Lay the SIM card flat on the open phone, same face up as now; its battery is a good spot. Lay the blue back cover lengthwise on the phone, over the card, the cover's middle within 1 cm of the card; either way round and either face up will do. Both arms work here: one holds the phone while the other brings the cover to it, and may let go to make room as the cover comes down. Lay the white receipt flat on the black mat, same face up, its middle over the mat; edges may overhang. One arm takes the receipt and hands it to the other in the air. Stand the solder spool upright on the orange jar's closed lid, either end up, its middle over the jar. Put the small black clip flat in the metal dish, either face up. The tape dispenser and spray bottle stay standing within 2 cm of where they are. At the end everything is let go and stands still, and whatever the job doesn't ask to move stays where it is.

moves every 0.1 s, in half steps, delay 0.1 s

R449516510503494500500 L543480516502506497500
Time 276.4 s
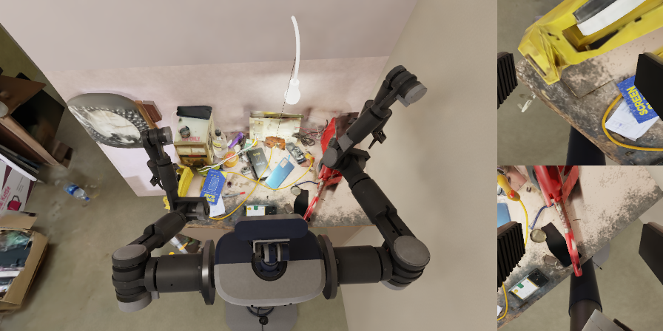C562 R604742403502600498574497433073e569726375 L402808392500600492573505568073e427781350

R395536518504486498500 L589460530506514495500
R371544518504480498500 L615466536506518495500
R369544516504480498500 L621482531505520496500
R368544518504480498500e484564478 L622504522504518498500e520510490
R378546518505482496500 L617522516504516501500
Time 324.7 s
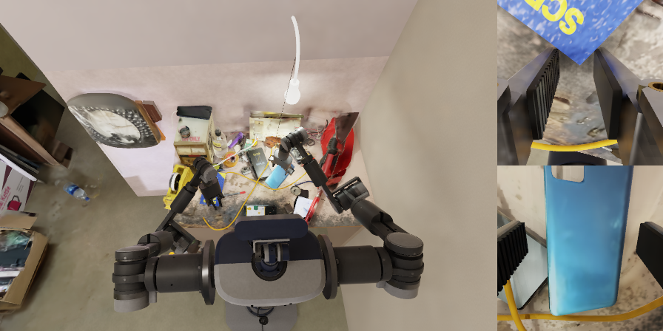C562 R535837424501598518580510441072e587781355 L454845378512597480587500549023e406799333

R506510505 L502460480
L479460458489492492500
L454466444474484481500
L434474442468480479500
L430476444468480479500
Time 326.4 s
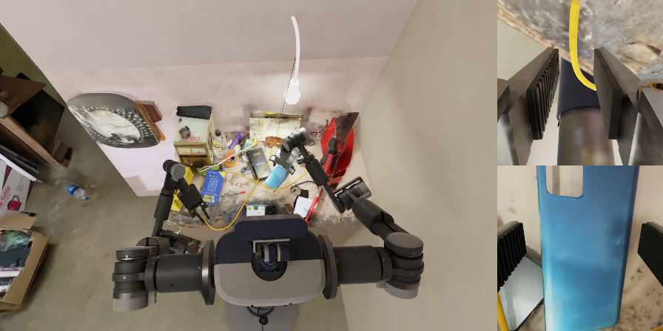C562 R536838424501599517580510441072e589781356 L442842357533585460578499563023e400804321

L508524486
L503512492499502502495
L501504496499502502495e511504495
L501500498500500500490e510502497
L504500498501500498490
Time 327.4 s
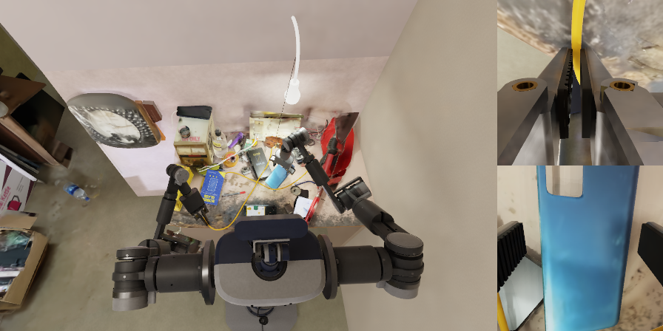C562 R536838424501599517580510441072e589781356 L443845355532586459578500562005e400804321

hold
L500500500500500500505
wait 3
L493496520500502500500
L486494539500506500500
L484494553500524500500
L483498554500540503500
L482498559500544503500
L482498559500546503500
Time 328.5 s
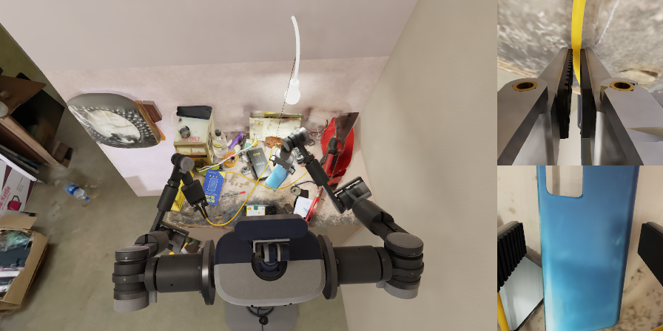C562 R536838424501599517580510441072e589781356 L440845367521585453592499540005e399797333

L485498551500528503500e511456560
L489498542500508503500e510470537
L499500522
L500500507
hold
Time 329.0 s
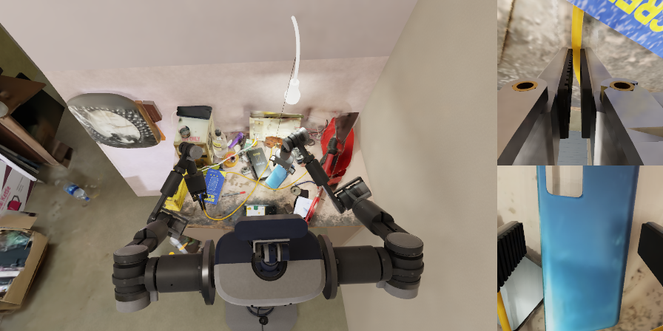C562 R536838424501599517580510441072e589781356 L437845375514586450596501528005e399790343

hold
L500500500500500500515
L500500500500500500515
L500500500500500500512
hold
hold
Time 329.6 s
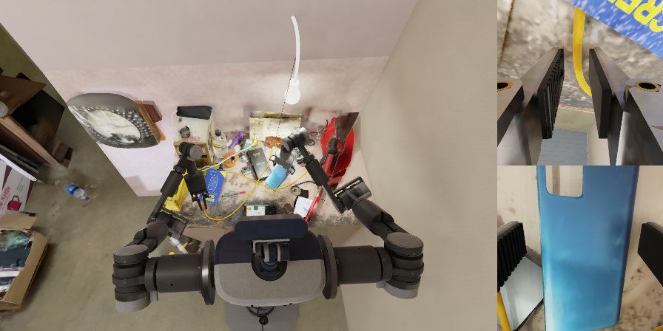C562 R536838424501599517580510441072e589781356 L437845375514586450596501528017e400789343

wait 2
L506474512504494501506
L514448525508486503506
L544442527519466509516
L572444520529448514514
L590462501528446513520
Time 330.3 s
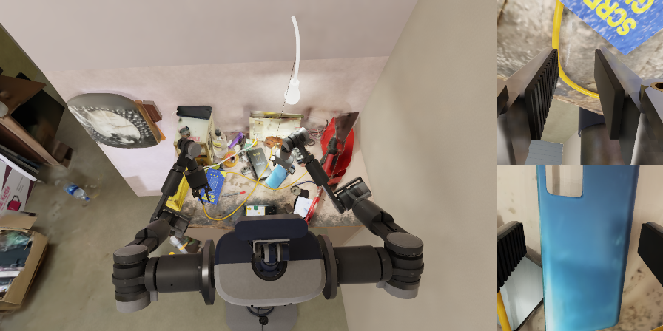C562 R536838424501599517580510441072e589781356 L445833380517593466585503552031e407791342

L599476490524446515513
L607494479517442517518
L616506470513442517512
L615512465510442517518e584518460
L615512465510442517513e577508465
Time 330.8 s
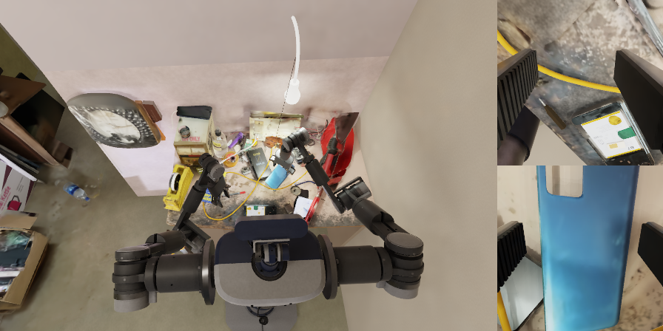C562 R536838424501599517580510441072e589781356 L470832376511599490541504591055e428798332

L608514467510444520518
L610516464510444520513
L573538474505468511510e524500490
L527562490502492504505
L504544495
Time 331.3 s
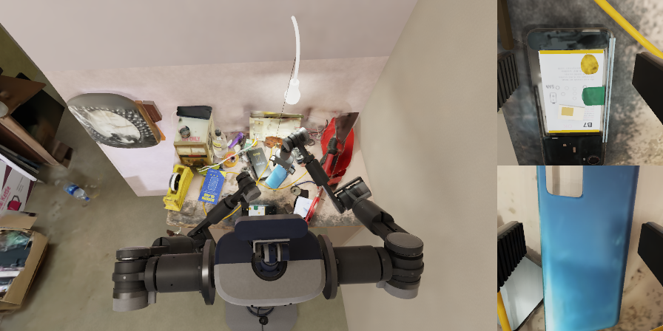C562 R536838424501599517580510441072e589781356 L491840371501600500503500600072e441798326

L497514493
hold
hold
R500516500 L498512499
R499530502 L500524497
R501538498 L500528497
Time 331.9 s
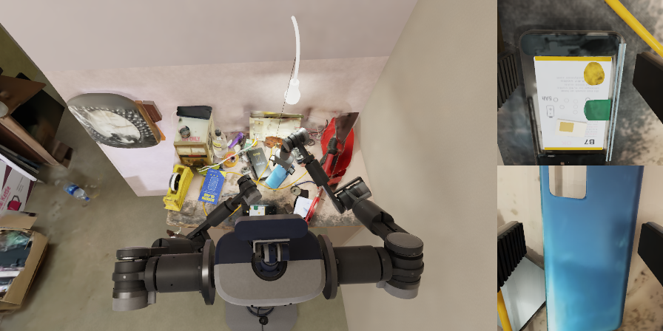C562 R535841425500598517580510441072e589782355 L491844370501600500503500600072e439800324

R501540498 L498526496
R511524491498502496500 L497516498500500500495
R521504481495502494500 L498506499500500500495
R524496480495500494500 L500502500500500500495
R525496483496500492500 L500500500500500500494
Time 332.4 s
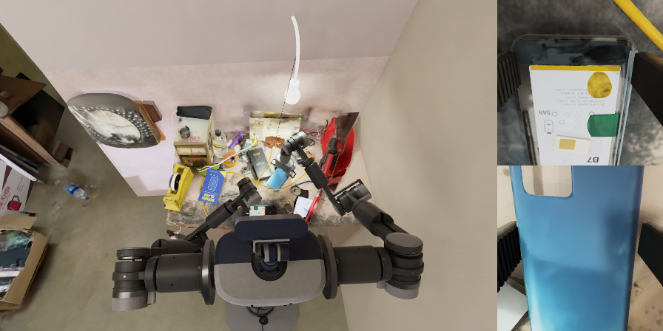C562 R539846422504599514580505440072e589783354 L491847370501600500503500600070e438801323

R503498485485500504500 L500500500500500500495
R482500484474500518500 L498500499499500502495
R487506493483502513500 L498500499499500502506
R497516500
R500512500
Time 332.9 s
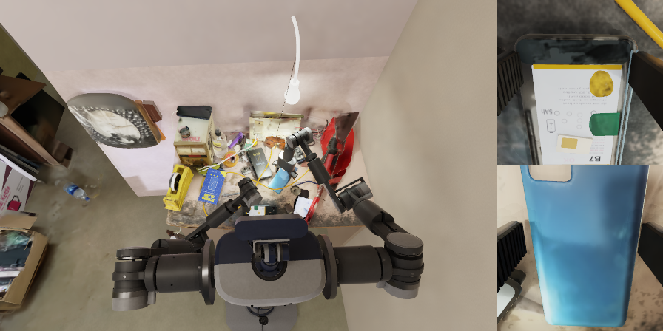C562 R539847419498600502579503439072e590781356 L491847370500600500504500600068e438801323

hold
hold
hold
R507500497500496500500
R515500496500492500500
R510500500
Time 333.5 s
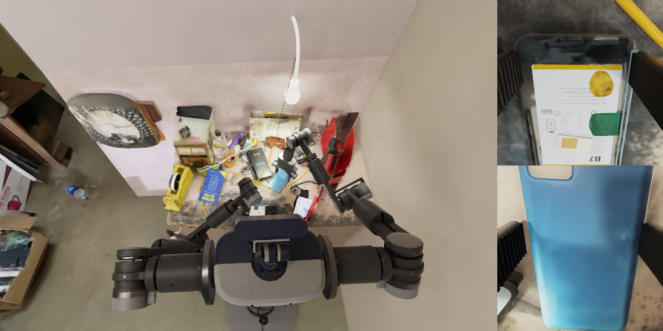C562 R539847419498600502581503441072e590781356 L491847370500600500504500600068e438801323

R499502504
R495506504
R499512502
R500514500
R500514497
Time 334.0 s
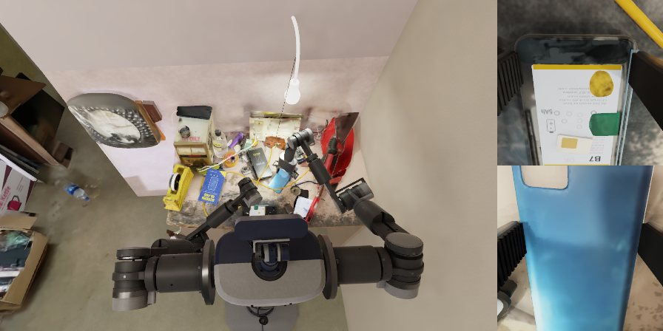C562 R540849420498600502581503442072e591782356 L491847370500600500504500600068e438801323

R500508497
hold
hold
hold
R500502500497500498500
R500500500495500494500
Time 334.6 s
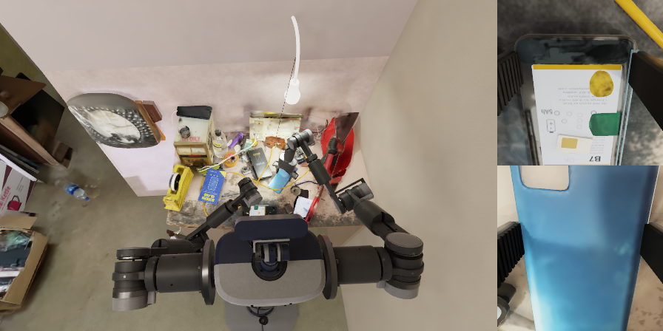C562 R540850420499600502581502442075e590782356 L491847370500600500504500600068e438801323

R498500499496500495494
R497498500498500499494
R500500500500500500494
R500502500500500500490
R498502499500500500494
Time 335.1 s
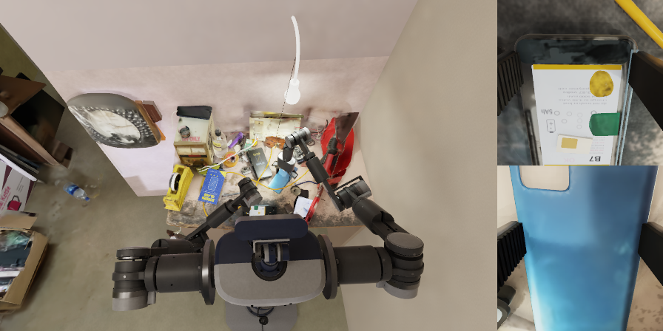C562 R540850420501600500581499441072e588780357 L491847370500600500504500600068e438801323

R501500498500500500492
R501502498500500500494
R501502498500500500504
hold
hold
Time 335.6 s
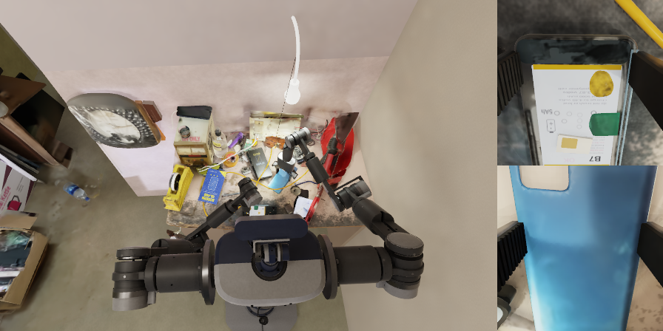C562 R540850420501600500581500442071e589780357 L491847370500600500504500600068e438801323

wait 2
R506472505514500488500
R513442509528500478500
R522448538532492479500
R529464563530486482500
R512432538515494489500
R488392506
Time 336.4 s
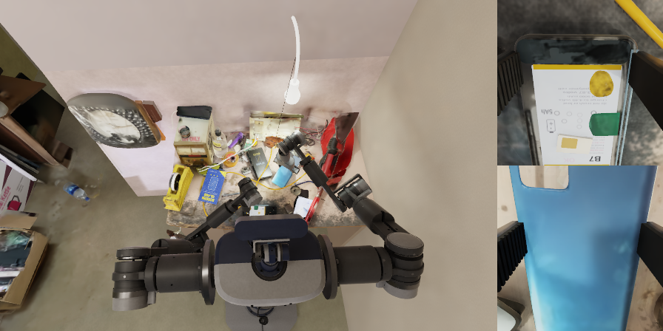C562 R546838427518596522583497445071e588779357 L491847370500600500504500600068e438801323

R461384482503506502500
R448394462502512504500
R451448435497536510500e443498483
R458494415495558516500e447528461
R462524396490562520500
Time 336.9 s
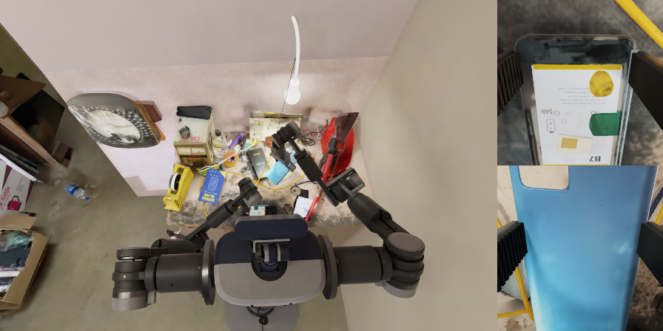C562 R536819414516597516565502424071e579775357 L491847370500600500504500600068e438801323

R465528395489562519500
R466532394490564517500
R463532394491564519500
R465538395491558519500
R466542396490556517500e493554421
